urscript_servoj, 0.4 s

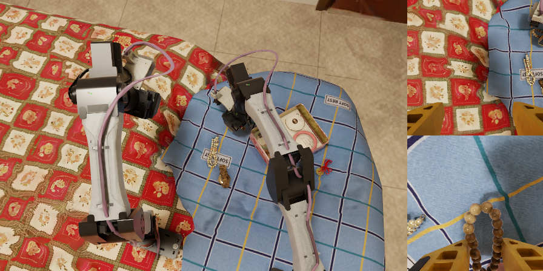R joints 37 147 135 -70 -2 -27, 418 90 54, 8 12 -99, 90 -43 2, 26. L joints 24 80 103 -86 12 22, 271 311 322, 48 -2 -88, -2 -100 1, 58. Camera -68 33 1070, 37 13 -92, 32 -95 0
servoj([0.6394, 2.5711, 2.3594, -1.2229, -0.0426, -0.4799]) # right
rq_move(184) # right
servoj([0.4137, 1.3984, 1.7932, -1.5088, 0.2081, 0.3789]) # left
rq_move(98) # left

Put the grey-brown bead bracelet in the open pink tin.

servoj([0.5411, 2.4931, 2.4877, -1.4959, -0.0117, -0.5267]) # right
rq_move(193) # right
rq_move(99) # left
